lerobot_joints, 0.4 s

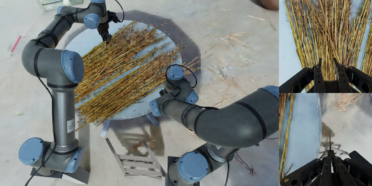R joints -57 -92 -137 -41 90 67, 384 -257 47, 0 0 -100, -57 -82 0, 3. L joints -94 -130 -62 -78 90 39, 747 167 159, 0 0 -100, -69 -72 0, 30. Camera -173 -137 1090, 51 4 -86, 9 -100 0
{"right_j1.pos": -57.4, "right_j2.pos": -92.0, "right_j3.pos": -136.6, "right_j4.pos": -41.2, "right_j5.pos": 90.2, "right_j6.pos": 66.8, "right_grip.pos": 4, "left_j1.pos": -93.7, "left_j2.pos": -130.2, "left_j3.pos": -61.8, "left_j4.pos": -77.8, "left_j5.pos": 90.1, "left_j6.pos": 39.2, "left_grip.pos": 34}

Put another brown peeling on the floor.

{"right_j1.pos": -72.0, "right_j2.pos": -85.4, "right_j3.pos": -147.1, "right_j4.pos": -37.3, "right_j5.pos": 90.2, "right_j6.pos": 54.8, "right_grip.pos": 0, "left_j1.pos": -93.7, "left_j2.pos": -130.2, "left_j3.pos": -61.8, "left_j4.pos": -77.8, "left_j5.pos": 90.1, "left_j6.pos": 39.2, "left_grip.pos": 35}
